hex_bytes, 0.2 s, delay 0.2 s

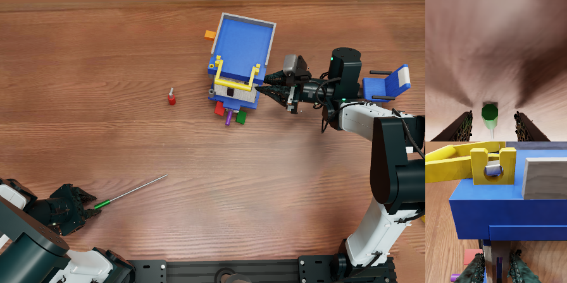R 118 756 403, -96 17 23, 24 -1 97, 17. L -286 884 139, 49 84 24, -45 0 89, 29. Camera 899, 0 95 33, 100 0 0

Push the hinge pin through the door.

800800800800800800DD38017FC808800800800AF0
